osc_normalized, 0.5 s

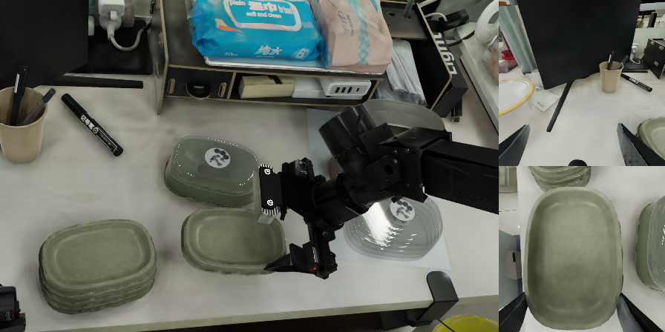R 314 -67 65, 7 53 -85, 99 -10 2, 80. L 244 329 142, 98 13 -13, 12 -99 -4, 88. Camera -105 192 772, 59 -27 -76, -17 -96 21

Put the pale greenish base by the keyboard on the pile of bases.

[0.011, 0.481, 0.169, 0.004, 0.000, 0.186, -0.69, 0.000, 0.000, 0.000, 0.000, 0.000, 0.000, -1.00]
